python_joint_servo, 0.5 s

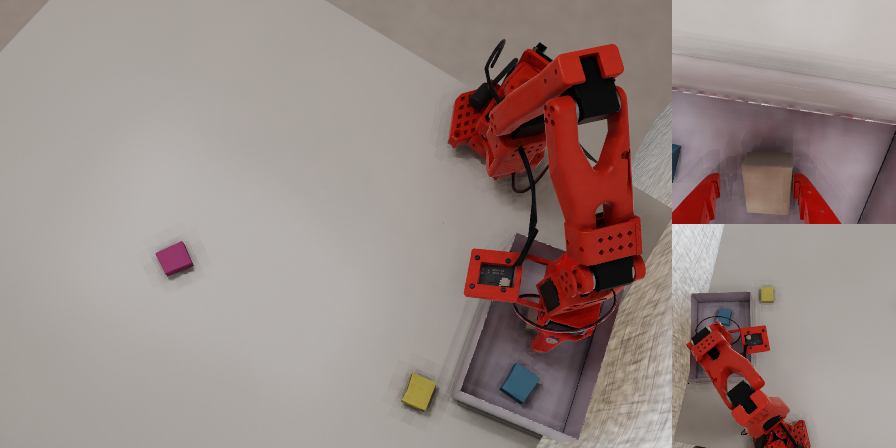R joints -56 12 25 55 -28, 116 156 18, 6 -4 -100, -91 -42 -4, 36. Camera 358 96 766, -23 -20 -95, -66 75 0
arm.servo_j([-0.975, 0.204, 0.433, 0.966, -0.495])
arm.gripper.move(0.036)

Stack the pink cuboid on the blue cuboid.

arm.servo_j([-0.922, -0.066, 0.314, 1.335, -0.390])
arm.gripper.move(0.037)
